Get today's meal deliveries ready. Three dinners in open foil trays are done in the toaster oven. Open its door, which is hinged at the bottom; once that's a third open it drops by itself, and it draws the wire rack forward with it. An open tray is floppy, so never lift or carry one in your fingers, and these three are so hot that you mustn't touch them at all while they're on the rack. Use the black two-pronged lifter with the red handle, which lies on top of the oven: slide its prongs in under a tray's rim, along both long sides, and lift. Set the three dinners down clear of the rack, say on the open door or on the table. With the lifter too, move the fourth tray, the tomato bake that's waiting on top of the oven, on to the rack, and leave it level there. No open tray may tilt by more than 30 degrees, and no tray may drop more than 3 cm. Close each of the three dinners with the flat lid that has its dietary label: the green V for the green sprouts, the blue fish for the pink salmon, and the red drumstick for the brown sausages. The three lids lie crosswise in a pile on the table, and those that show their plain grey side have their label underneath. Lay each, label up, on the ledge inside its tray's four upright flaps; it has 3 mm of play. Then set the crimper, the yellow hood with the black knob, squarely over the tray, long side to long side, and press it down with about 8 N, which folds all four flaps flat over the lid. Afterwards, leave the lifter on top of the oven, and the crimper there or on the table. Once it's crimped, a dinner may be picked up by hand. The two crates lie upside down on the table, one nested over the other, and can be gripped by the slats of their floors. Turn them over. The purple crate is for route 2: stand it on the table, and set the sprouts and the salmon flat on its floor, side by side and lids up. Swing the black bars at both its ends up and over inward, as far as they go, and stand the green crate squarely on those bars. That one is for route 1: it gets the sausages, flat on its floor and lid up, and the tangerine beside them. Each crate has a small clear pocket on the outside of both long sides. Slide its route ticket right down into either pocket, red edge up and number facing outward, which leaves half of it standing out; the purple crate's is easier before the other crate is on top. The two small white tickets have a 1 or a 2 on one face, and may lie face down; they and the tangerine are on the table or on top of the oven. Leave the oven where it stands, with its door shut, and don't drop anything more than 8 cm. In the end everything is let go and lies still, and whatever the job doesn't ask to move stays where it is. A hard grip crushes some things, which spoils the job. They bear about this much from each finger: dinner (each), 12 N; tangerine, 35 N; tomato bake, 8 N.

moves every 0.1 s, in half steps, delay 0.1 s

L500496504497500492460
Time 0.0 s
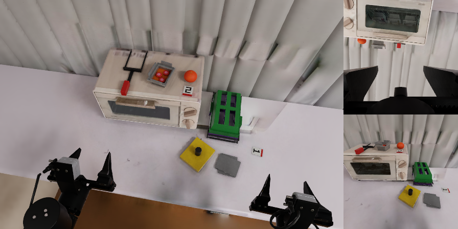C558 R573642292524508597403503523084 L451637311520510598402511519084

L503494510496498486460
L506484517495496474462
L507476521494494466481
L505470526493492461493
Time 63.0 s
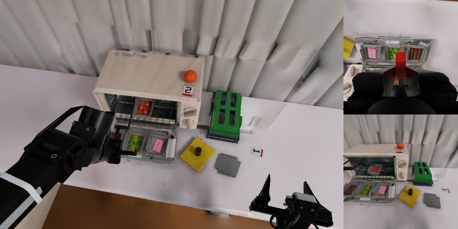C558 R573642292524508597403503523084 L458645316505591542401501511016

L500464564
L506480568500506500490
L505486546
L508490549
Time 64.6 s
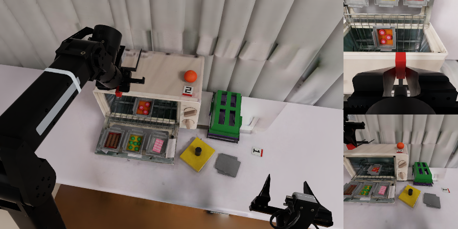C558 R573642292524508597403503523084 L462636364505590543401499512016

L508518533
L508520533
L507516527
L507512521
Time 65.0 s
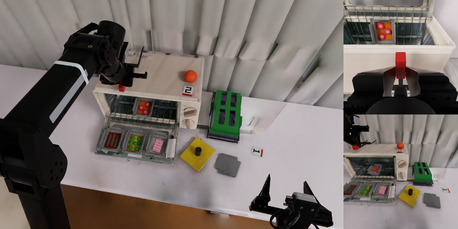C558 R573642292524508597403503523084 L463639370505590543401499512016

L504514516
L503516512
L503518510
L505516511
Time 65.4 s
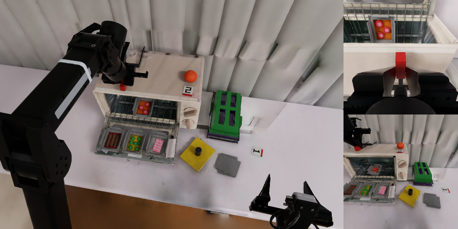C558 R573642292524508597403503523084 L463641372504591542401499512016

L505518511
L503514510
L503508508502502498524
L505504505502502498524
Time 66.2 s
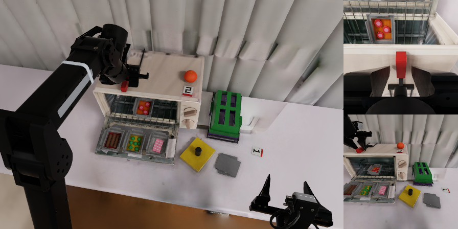C558 R573642292524508597403503523084 L463644374505590543401500512039

hold
hold
hold
hold
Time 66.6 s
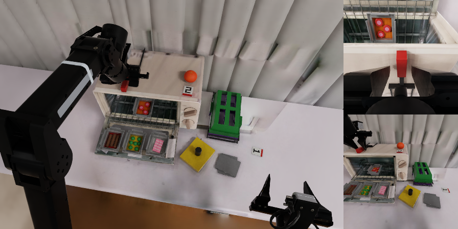C558 R573642292524508597403503523084 L464644374506590543401500513039

hold
R498504502494496497487 L499484492
R497508504489492495487 L496468482
R491508509483486492493 L480458464500502500500
R487508512480482488500 L466458450502504498500
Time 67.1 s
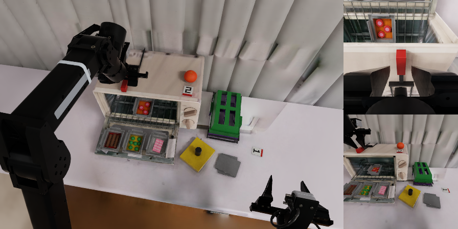C558 R573644292522513597402506521072 L463640372506590543401500513039

R489504509485484490500 L465472456
R489506509485484490500 L463486456502506500500
R489508509482484488500 L458498451504508500500
R489508509482484488500 L452496451506506497500
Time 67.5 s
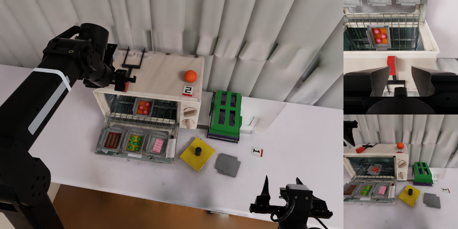C558 R572646293514525596401513511072 L455636362508590544401501515039

R487510510480482488500 L456494453508506497500
R487516512478482488500 L458498449508508497500
R487516512481482490500 L462498448508510499500
R489518511481484490500 L461500446508508499500
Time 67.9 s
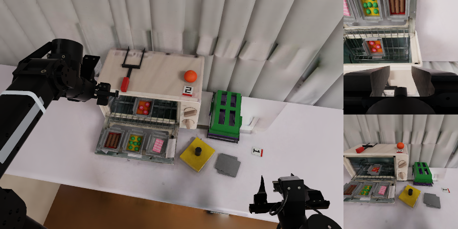C558 R570649295506537593402520498072 L446636352511588547402502518039

R487518512478482488500 L465504444508508499500
R487516512478482488500 L467504446508508499500
R485518512479482490500 L469506443510510499500
R485522512479482490500 L469508439510510499500
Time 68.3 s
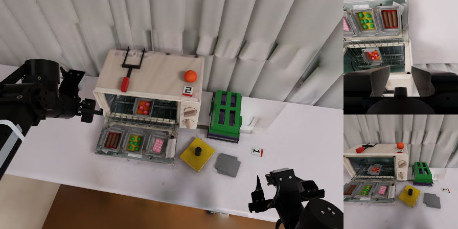C558 R569652297500549587404525486072 L438637340513586550403502522039

R485520512481484490500 L473508447508510499500
R484524516476480489500 L480508454508508499500
R484530518472478485500 L483508456508508499500
R482536520470476483500 L493504475506506499500
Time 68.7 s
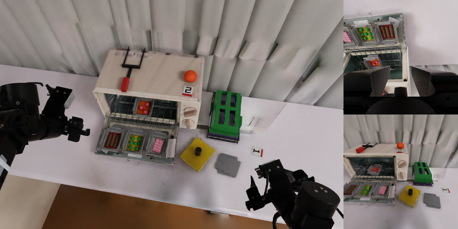C558 R566656300493562578409528470072 L433640330515583553403501526039

R480538520468478484500 L501498494
R480540520468476484500 L504496502
R480540520468476486500 L504496500
R480542520468476486500 L504496500
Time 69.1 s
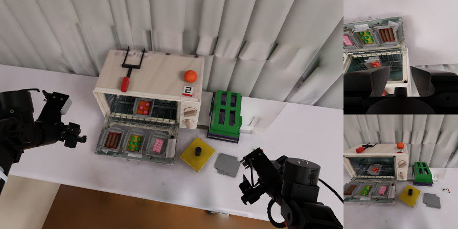C558 R563663304490577563418529451072 L432640327516583554404501528039

R478544521468478486500 L502498500
R476546521468478484500
R476548521466476484500
R476548521466476486500
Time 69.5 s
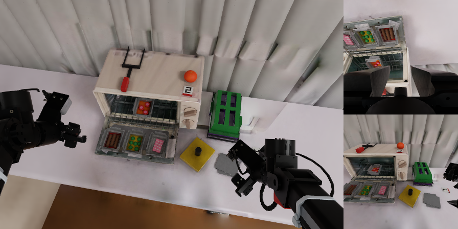C558 R559670309490589544428524434072 L432640327517582554404501528039

R478550519466476486500
R476552519466478486500
R478550517468478486500
R485534506477486491500
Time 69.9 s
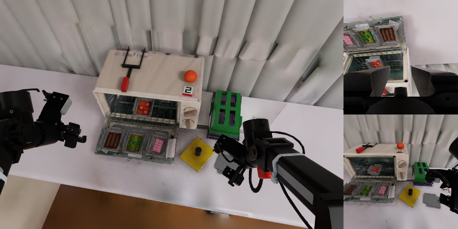C558 R554680316494597522443515419072 L432640327517582554404501528039

R488528501479488492500
R488528503479488494500
R488530503481488494500
R490524499483490494500
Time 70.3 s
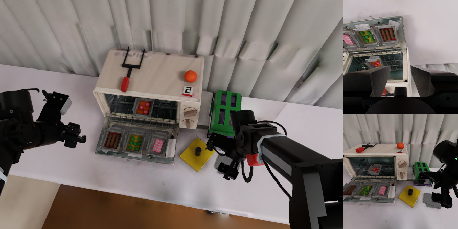C558 R553683319497599513448510415072 L432640327517582554404501528039

R492518497485494496500
R493518495488496497500
R493518495488494497500
R494518497488494497500
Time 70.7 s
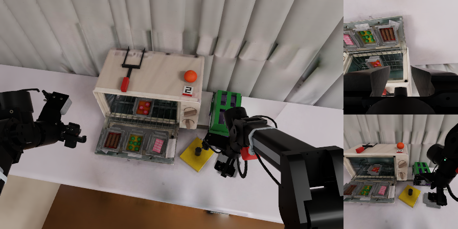C558 R551686321500600508452506413072 L432640327517582554404501528039

R494516497488494497500
R495516493488494497500
R497512490490496497500
R499508488492498499500
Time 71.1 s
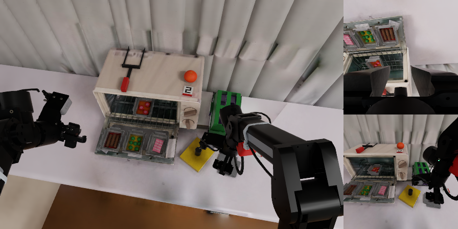C558 R550688322501600504455504411072 L432640327517582554404501528039

R499506488494500501500
R499508490
R499508490
R499506490
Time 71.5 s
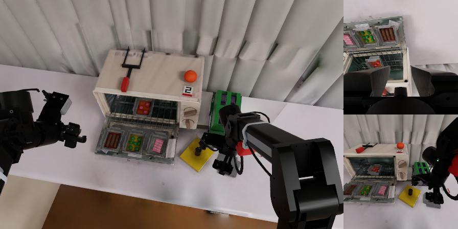C558 R550688322502600503455503411072 L432640327517582554404501528039

R499504492
R499504494
R498502496
hold
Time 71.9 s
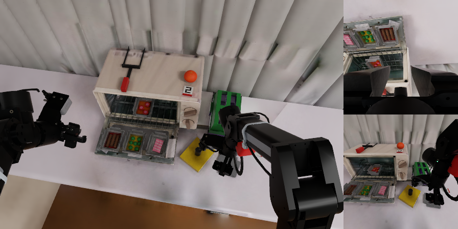C558 R550688321501600501455502411072 L432640327517582554404501528039

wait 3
R500510500
R500518500
R500522500
R500514502
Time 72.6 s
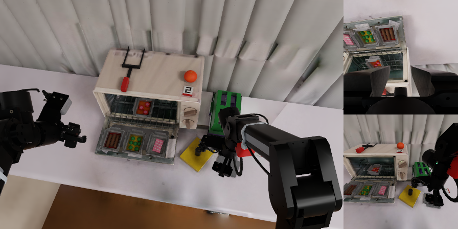C558 R550690320501600500455501411072 L432640327517582554404501528039

R500512504
R500514504
R500516502
R500516502500498500500
